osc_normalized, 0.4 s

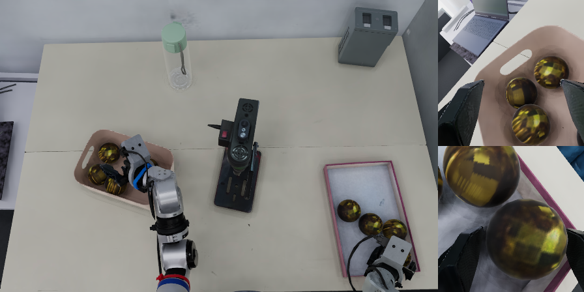R 207 -401 27, 49 -59 -64, -53 -78 33, 68. L 401 316 147, 46 77 -43, 65 -63 -43, 67. Camera 55 58 1079, 39 0 -92, 3 -100 1

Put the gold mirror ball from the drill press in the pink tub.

[-0.002, 0.000, 0.000, 0.000, 0.000, 0.000, -0.70, 0.001, 0.002, -0.002, -0.007, -0.001, 0.003, -0.67]
